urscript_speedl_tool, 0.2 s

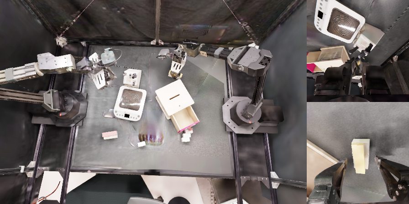R 133 969 459, -9 98 -19, 37 21 91, 61. L -178 759 347, 48 86 16, -30 -1 95, 8. Camera 996, 0 96 28, 100 0 0

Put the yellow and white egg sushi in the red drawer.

speedl(in_tool([0.000, 0.003, 0.005, 0.00, 0.00, 0.00]), a=5) # right
rq_move(9) # right
speedl(in_tool([0.000, 0.000, 0.000, 0.00, 0.00, 0.00]), a=5) # left
rq_move(226) # left
